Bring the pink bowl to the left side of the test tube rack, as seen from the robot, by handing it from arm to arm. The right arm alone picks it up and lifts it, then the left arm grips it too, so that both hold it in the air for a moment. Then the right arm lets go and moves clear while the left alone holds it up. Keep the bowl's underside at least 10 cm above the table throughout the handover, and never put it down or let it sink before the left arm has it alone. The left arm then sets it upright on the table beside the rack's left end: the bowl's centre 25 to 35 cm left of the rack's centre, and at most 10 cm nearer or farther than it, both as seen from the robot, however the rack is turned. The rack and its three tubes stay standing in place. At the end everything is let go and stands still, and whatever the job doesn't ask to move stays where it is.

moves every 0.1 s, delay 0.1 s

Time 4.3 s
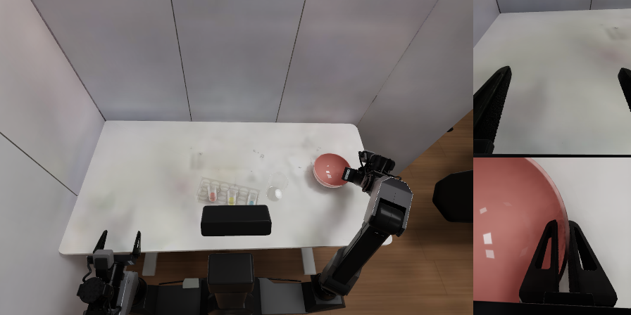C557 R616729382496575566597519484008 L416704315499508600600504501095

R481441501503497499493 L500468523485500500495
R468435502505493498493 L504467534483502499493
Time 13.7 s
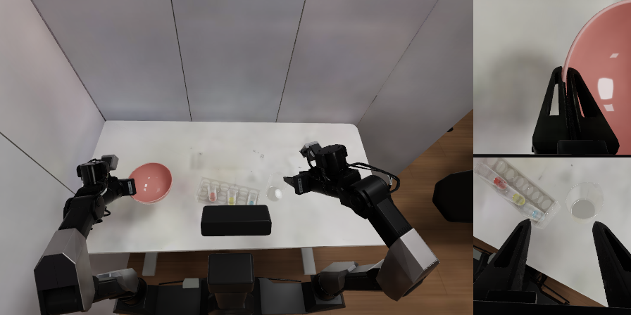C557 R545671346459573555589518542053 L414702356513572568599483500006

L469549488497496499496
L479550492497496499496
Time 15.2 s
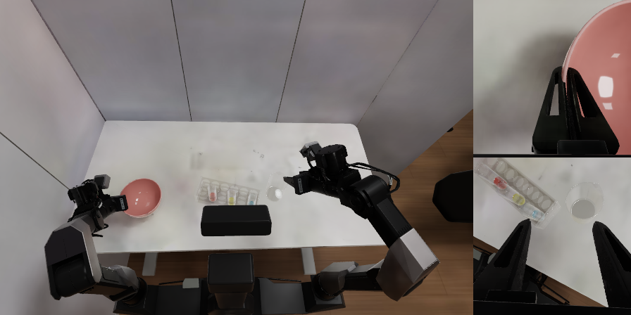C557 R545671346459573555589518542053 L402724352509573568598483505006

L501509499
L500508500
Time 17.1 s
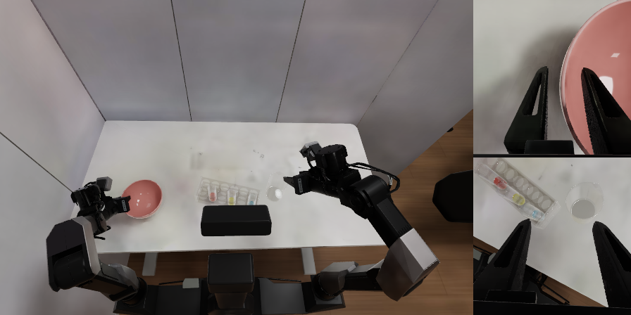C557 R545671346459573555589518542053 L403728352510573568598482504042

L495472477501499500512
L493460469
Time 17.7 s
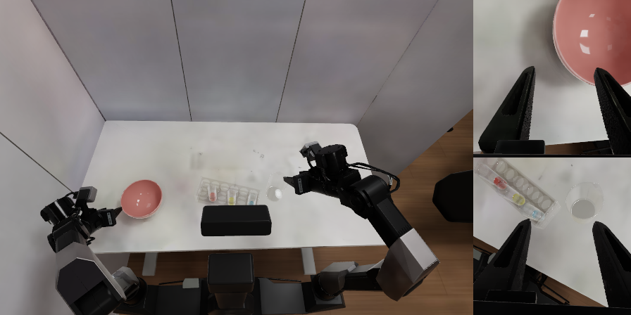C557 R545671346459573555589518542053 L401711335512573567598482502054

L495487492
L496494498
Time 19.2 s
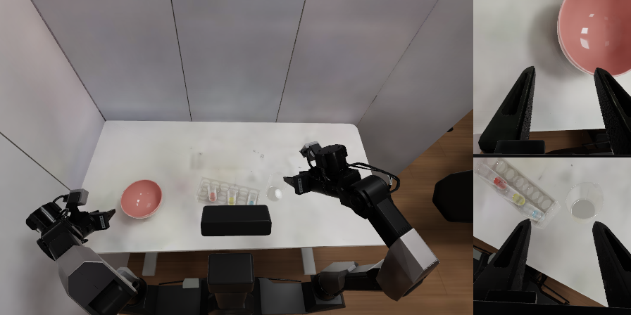C557 R545671346459573555589518542053 L399706331510572568598483504054

hold
hold
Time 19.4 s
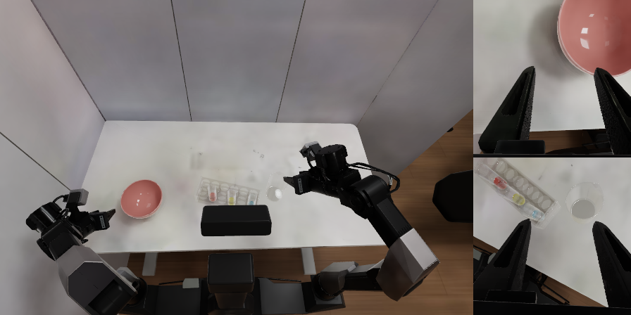C557 R545671346459573555589518542053 L399706331510572568598483504054

hold
hold
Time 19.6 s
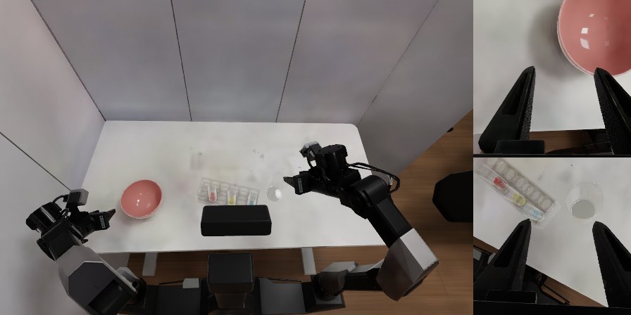C557 R545671346459573555589518542053 L399706331510572568598483504054

done
